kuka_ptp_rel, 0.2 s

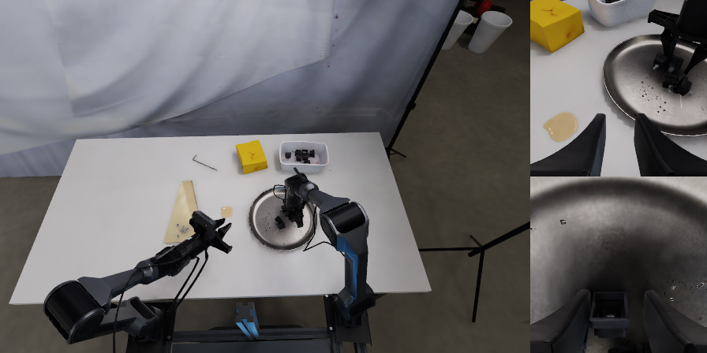R joints 29 117 -71 0 51 101, 339 -171 21, -1 -1 -100, -98 -20 1, 40. L joints -43 78 -22 2 -22 -2, 260 69 145, 65 -58 -49, -66 -75 2, 20. Camera -117 -44 1026, 53 -3 -85, -6 -100 0

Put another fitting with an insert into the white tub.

R: PTP_REL {A1 -0.14, A2 0.04, A3 -0.09, A4 0.15, A5 0.26, A6 -0.13}
R: GRIP(0.0)
L: PTP_REL {A1 -1.61, A2 2.11, A3 -0.74, A4 -1.64, A5 -2.95, A6 1.33}
L: GRIP(20.9)
